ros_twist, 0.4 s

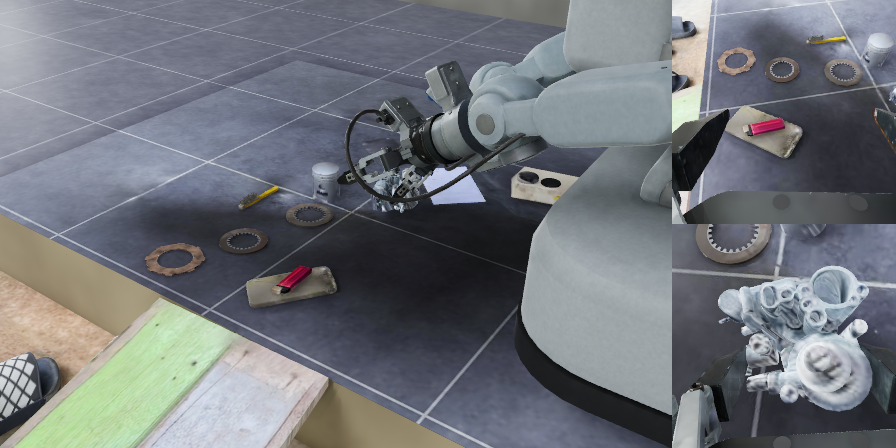R 394 -73 59, 56 9 -82, 15 -99 0, 74. L 307 200 240, 82 -14 -56, -18 -98 -1, 101. Camera -247 1051 734, 50 -71 -50, -82 -58 0

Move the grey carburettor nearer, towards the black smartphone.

right_twist: {linear: {x: -0.009, y: 0.012, z: -0.029}, angular: {x: 0.00, y: 0.00, z: 0.00}}
right_gripper: {position: 0.033}
left_twist: {linear: {x: 0.000, y: 0.000, z: 0.000}, angular: {x: 0.00, y: 0.00, z: 0.00}}
left_gripper: {position: 0.101}
